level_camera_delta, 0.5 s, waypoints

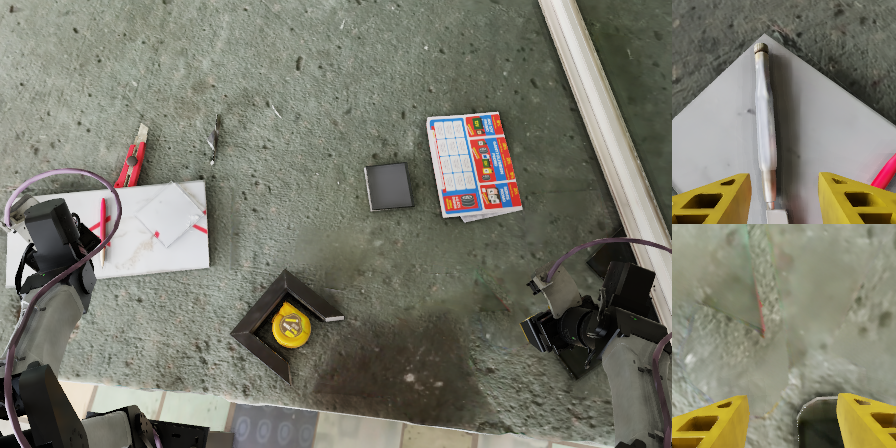R 349 995 183, -23 92 31, 87 5 50, 45. L -481 967 317, -52 69 51, 67 -4 74, 34. Camera 1053, 0 94 33, 100 0 0

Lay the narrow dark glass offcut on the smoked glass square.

R502463505502500500499 L495486504505498504501
